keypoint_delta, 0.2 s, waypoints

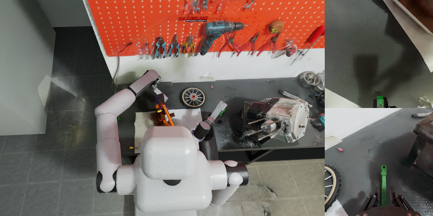R 349 1080 530, 56 57 60, 73 1 -68, 22. L -139 1110 707, -34 92 22, -54 0 -84, 13. Camera 1152, 1 88 47, 100 -1 0

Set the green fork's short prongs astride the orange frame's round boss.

R500501500503499497497499504 L512502502504499503486499482
